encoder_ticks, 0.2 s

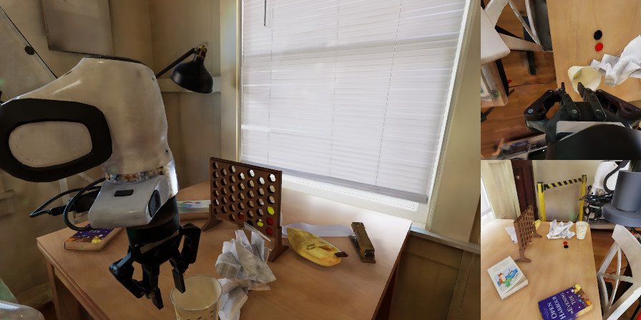R joints -3 -11 -25 -162 -7 158 70, 360 -166 141, 12 -1 -99, 99 -2 12, 37. Camera 181 -494 446, 70 67 -24, 70 -72 1
2013,1920,1763,201,1968,3851,2848,37

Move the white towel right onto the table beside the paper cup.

2019,1925,1760,205,1975,3851,2838,37
